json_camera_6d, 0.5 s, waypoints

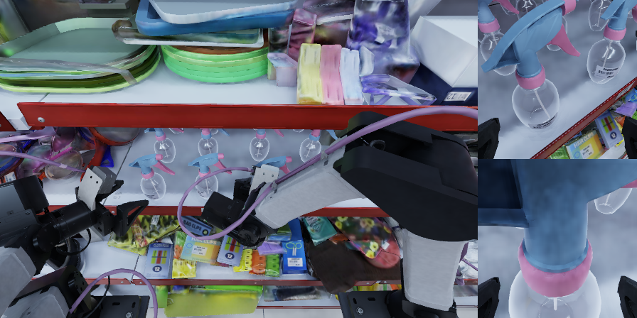R 73 72 608, 31 -42 86, 95 22 -23, 88. L -251 81 521, 55 -29 78, 80 44 -40, 89. Camera 558, 1 -68 -74
{"right": {"position": [0.073, 0.072, 0.608], "rotation": [0.094, -0.882, -0.462, 0.947, 0.222, -0.231], "gripper": 0.088}, "left": {"position": [-0.251, 0.081, 0.521], "rotation": [0.228, -0.853, -0.470, 0.803, 0.438, -0.404], "gripper": 0.089}}

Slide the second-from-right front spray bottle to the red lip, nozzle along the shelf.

{"right": {"position": [0.075, 0.097, 0.552], "rotation": [0.076, -0.893, -0.444, 0.977, 0.156, -0.148], "gripper": 0.089}, "left": {"position": [-0.251, 0.081, 0.521], "rotation": [0.228, -0.853, -0.469, 0.804, 0.437, -0.403], "gripper": 0.090}}
